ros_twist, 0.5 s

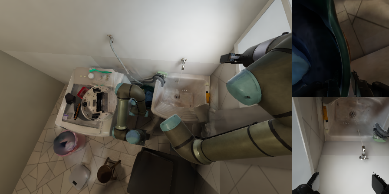R 405 -324 939, 53 -1 -85, 3 100 1, 87. L 412 312 -50, 15 2 -99, -87 47 -13, 25. Camera 51 -45 1375, 32 19 -93, 15 -98 -15

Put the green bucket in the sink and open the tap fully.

right_twist: {linear: {x: 0.000, y: 0.000, z: 0.000}, angular: {x: 0.00, y: 0.00, z: 0.00}}
right_gripper: {position: 0.087}
left_twist: {linear: {x: 0.003, y: 0.000, z: -0.009}, angular: {x: 0.00, y: 0.00, z: 0.00}}
left_gripper: {position: 0.024}
